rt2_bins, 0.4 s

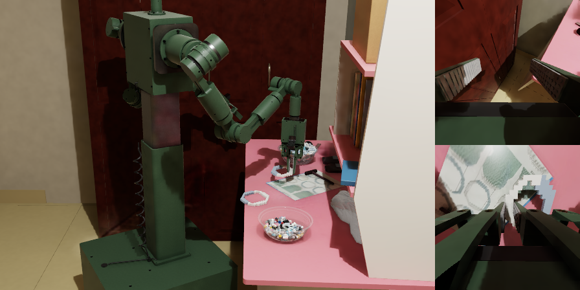R 462 -380 53, 0 1 -100, -69 72 1, 13. L 568 240 103, 71 4 -70, 1 -100 -4, 85. Base. Head -49 46. Camera -739 -1941 869, 45 82 -34, 88 -48 0

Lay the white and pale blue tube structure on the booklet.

0 120 73 119 128 127 128 234 128 128 128 128 128 128 0 128 128 128 128 128
